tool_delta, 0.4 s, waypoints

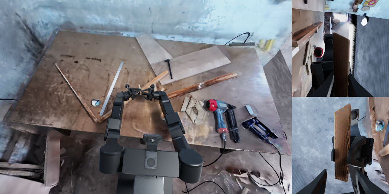R -11 1079 629, -98 -17 5, -17 98 -11, 44. L -28 1081 657, 93 -8 35, -12 -99 7, 19. Camera 1271, 2 88 48, 100 -2 0

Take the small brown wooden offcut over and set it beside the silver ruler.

R502502422500501501501 L521487422531492518481
